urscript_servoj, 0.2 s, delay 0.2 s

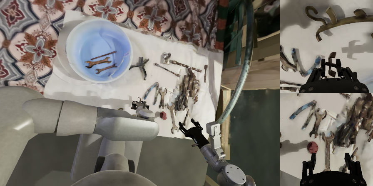R joints -49 28 22 -125 7 39 34, 261 -315 151, 54 26 -80, 43 -90 0, 64. L joints -48 5 101 -83 52 5 -70, 299 -71 54, 23 -8 -97, -7 99 -9, 23. Camera 309 72 713, 7 -19 -98, 24 -95 21
servoj([-0.8615, 0.4840, 0.3804, -2.1768, 0.1243, 0.6765, 0.5903]) # right
rq_move(20) # right
servoj([-0.8386, 0.0923, 1.7619, -1.4432, 0.9126, 0.0893, -1.2252]) # left
rq_move(171) # left

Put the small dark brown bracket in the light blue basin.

rq_move(17) # right
servoj([-0.9133, 0.3607, 1.7103, -1.7743, 0.9559, 0.4436, -1.1894]) # left
rq_move(255) # left
